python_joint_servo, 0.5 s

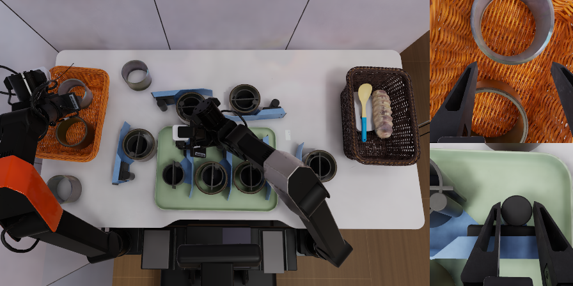R joints 46 131 -102 21 31 -36, 305 114 59, -2 75 -66, 100 3 1, 26. L joints 14 108 -88 35 1 -3, 416 440 112, 50 15 -85, 29 -96 0, 63. Camera 145 4 847, 20 1 -98, 1 -100 -1
right.servo_j([0.808, 2.283, -1.773, 0.367, 0.541, -0.622])
right.gripper.move(0.026)
left.servo_j([0.249, 1.882, -1.529, 0.603, 0.023, -0.049])
left.gripper.move(0.063)

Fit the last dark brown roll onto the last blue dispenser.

right.gripper.move(0.000)
left.servo_j([0.204, 1.714, -1.276, 0.505, 0.064, -0.102])
left.gripper.move(0.038)
